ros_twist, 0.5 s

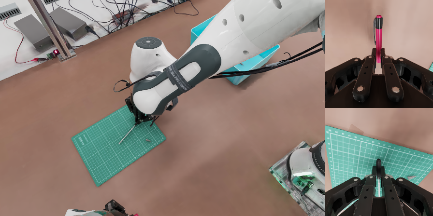R 485 -114 31, -8 25 -97, -95 -31 0, 9. L 202 74 65, -1 -26 -97, 100 2 -1, 9. Camera 153 -4 764, 39 -26 -88, -55 -84 0

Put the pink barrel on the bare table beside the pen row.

right_twist: {linear: {x: 0.000, y: 0.000, z: 0.000}, angular: {x: 0.00, y: 0.00, z: 0.00}}
right_gripper: {position: 0.000}
left_twist: {linear: {x: -0.007, y: 0.003, z: -0.075}, angular: {x: -0.01, y: 0.00, z: -0.01}}
left_gripper: {position: 0.000}
